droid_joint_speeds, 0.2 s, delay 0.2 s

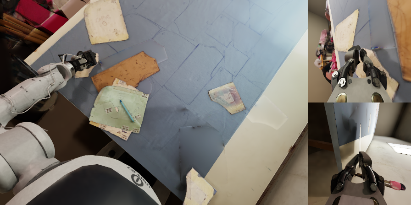R joints -158 -92 114 -114 -163 35 -40, 107 -285 62, 91 29 -30, 29 8 95, 2. L joints 124 -40 -105 -91 86 -3 4, 356 560 49, 86 8 -50, -33 -67 -66, 0. Camera 216 22 882, 18 15 -97, 64 -77 0

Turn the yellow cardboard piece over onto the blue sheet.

[0.00, 0.00, 0.00, 0.02, -0.01, 0.00, 0.00, 1.00, 0.00, 0.00, 0.00, 0.00, 0.00, 0.00, 0.00, 1.00]
